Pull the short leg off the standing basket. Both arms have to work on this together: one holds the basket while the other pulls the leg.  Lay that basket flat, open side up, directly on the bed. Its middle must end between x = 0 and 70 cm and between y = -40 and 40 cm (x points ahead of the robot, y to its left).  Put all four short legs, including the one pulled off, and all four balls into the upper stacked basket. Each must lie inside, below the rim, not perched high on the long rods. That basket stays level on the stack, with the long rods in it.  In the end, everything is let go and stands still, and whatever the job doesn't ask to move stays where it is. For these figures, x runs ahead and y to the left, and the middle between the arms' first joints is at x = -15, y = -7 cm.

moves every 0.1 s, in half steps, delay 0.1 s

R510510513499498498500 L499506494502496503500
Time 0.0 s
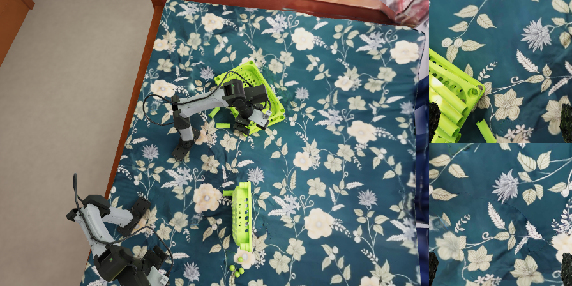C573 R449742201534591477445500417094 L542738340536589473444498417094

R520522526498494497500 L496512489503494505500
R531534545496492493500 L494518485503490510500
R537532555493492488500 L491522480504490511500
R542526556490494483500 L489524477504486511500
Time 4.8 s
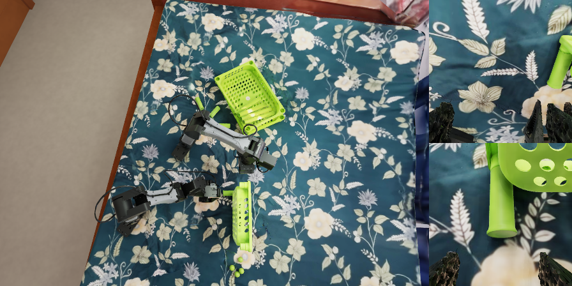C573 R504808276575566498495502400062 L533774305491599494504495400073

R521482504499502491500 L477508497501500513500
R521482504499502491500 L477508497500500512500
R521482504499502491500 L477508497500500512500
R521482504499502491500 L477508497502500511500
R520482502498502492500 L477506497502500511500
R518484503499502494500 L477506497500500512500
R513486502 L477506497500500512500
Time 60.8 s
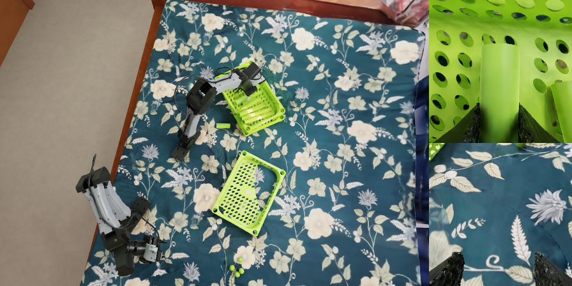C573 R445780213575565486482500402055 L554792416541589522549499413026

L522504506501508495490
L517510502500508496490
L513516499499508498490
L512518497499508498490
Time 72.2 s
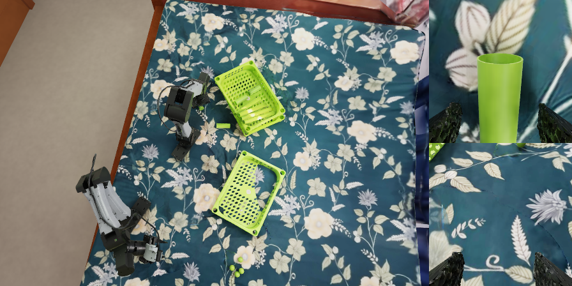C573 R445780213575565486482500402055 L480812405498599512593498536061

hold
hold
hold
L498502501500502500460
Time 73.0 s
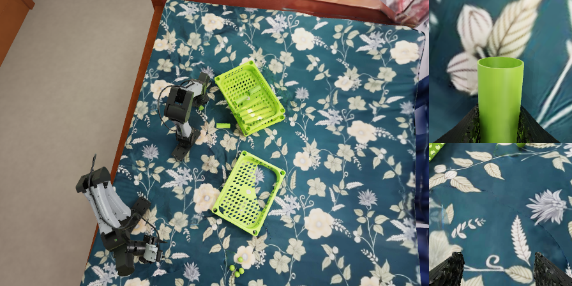C573 R445780213575565486482500402055 L479813405498599513593498536026

L502500499498502501474
L503474498
L505450497500504500490
L518416499503512501490
L532386507507520500490
L546374510510532501490
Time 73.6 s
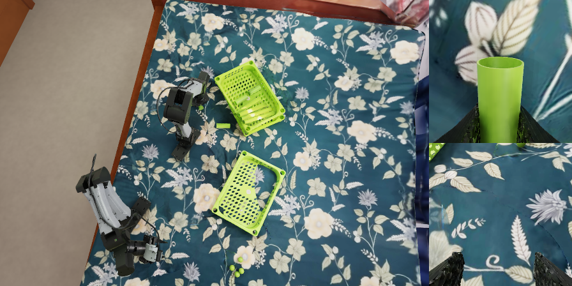C573 R445780213575565486482500402055 L480808405497599512594498535026

L551380505506540503490
L547396493503542505490
L545402490503540505490
L544404492503540505490
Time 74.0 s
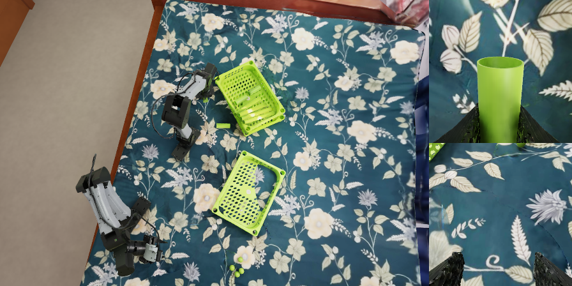C573 R445780213575565486482500402055 L488792408500598518598497519026

L546402496505540504490
L551406500505544501490
L556416500504546502490
L565438504500548504490
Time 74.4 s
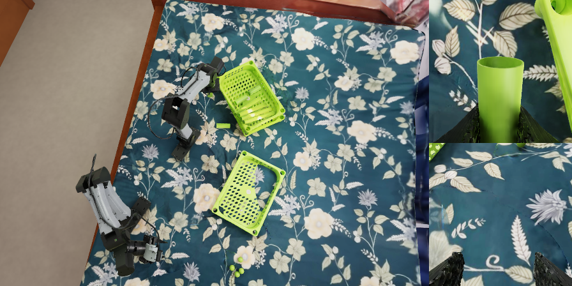C573 R445780213575565486482500402055 L497779410503597522600496501026

L575454509498550504490
L582470512498552504490
L584476516497552502490
L589482517497552499490
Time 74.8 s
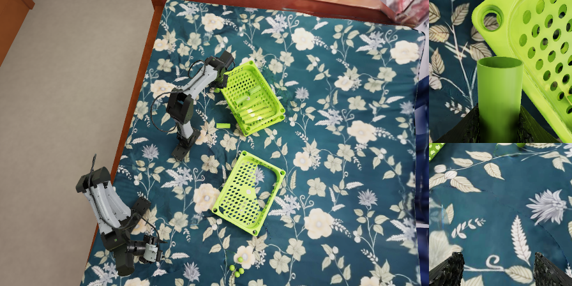C573 R445780213575565486482500402055 L508774413506597522598499479026

L593486517496552498490
L595492516495554496490
L597494515495554496490
L596502513495556496490
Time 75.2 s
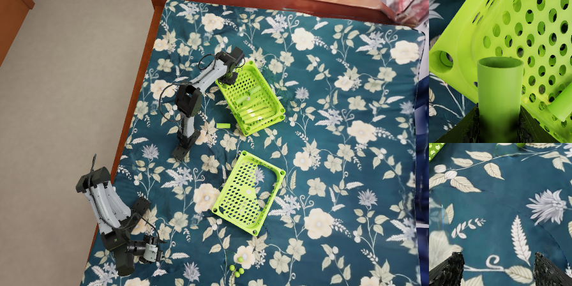C573 R445780213575565486482500402055 L520775419508598520591501458026

L597506510494556494490
L597512510494556494490
L597512510496556493490
L598512509496558493490
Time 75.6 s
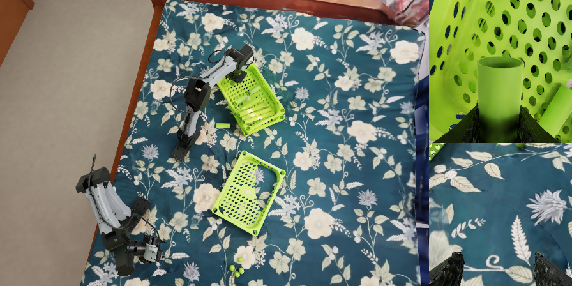C573 R445780213575565486482500402055 L532779424511598517579502438026

L600512508496558493490
L597516508496556493490
L586520500496552493490
L564516490494542494490
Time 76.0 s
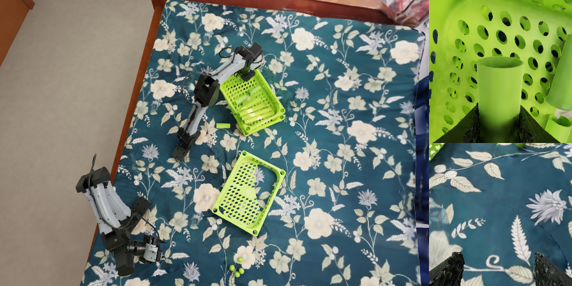C573 R445780213575565486482500402055 L545783429515598515562502422026

L549516485494532494490
L540516486493526492490
L539512487495520491490
L536514486495516491490
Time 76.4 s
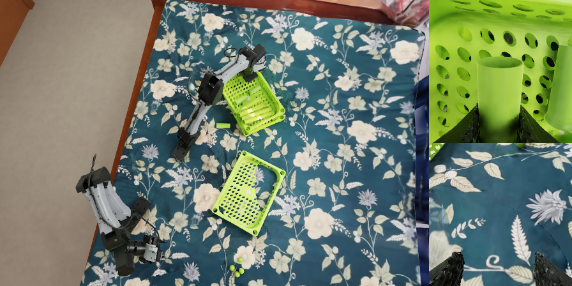C573 R445780213575565486482500402055 L549788430515598511552502415026

L535514489497514490490
L535514489497512490490
L533514485497512490490
L529520483493510492490
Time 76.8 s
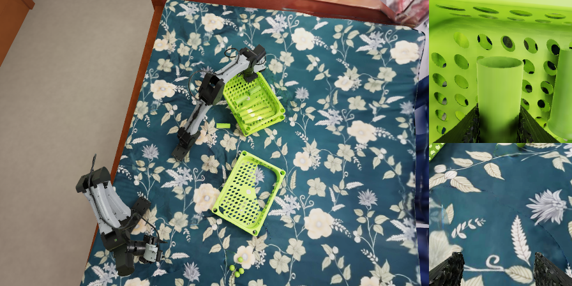C573 R445780213575565486482500402055 L550790430516598511551502414026

L528524481493510492490
L529524483493510492490
L528524481493510492490
L528518481495510491515
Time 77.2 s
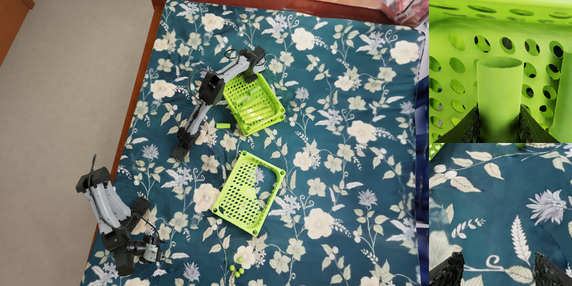C573 R445780213575565486482500402055 L550792430516598511550502414026

L528512481495510491515
L528506481495510491514
L529500483495510491500
L527500482495510491500
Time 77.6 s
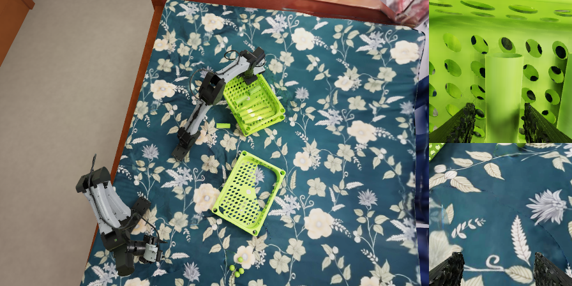C573 R445780213575565486482500402055 L550794430516598511550501414040

L527500482495510491500
L528500481495510491500
L527500482495510491500
L527500482495510491500
L527500482495510491500
L526500480493510492500
L526500480494508494500
L523500484496508493500
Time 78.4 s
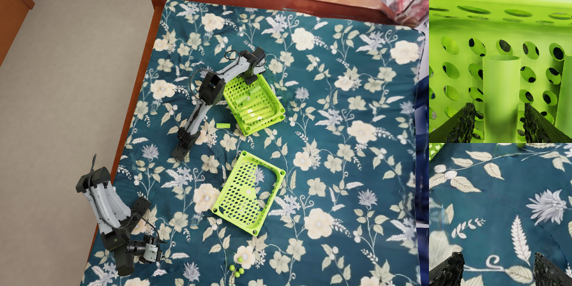C573 R445780213575565486482500402055 L551794430517598510549501413040

L520500486497506495500
L518502487497506495500
L516502488497506495500
L516502488495506496500
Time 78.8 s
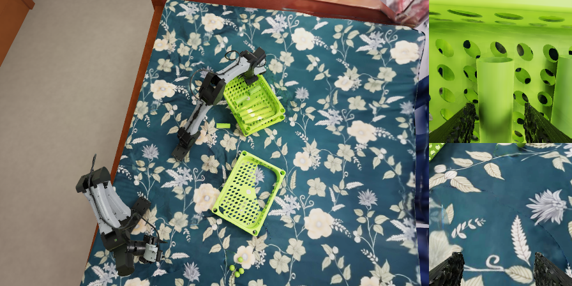C573 R445780213575565486482500402055 L552794429517598510549500413040

L516500488495506496500
L516500488495506496500
L516500488495506496500
L516500488495506496500
L515500489495504496500
L513498490498504497500
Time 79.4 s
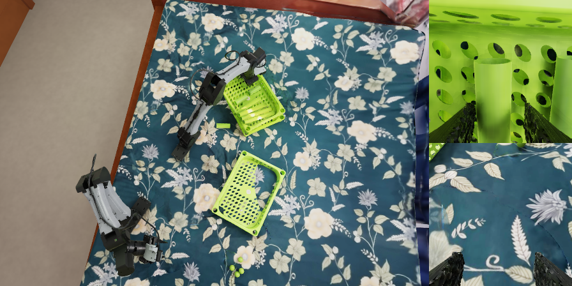C573 R445780213575565486482500402055 L552795429518598509548499412040

L510494494
L508494498
L508494498
L506494499
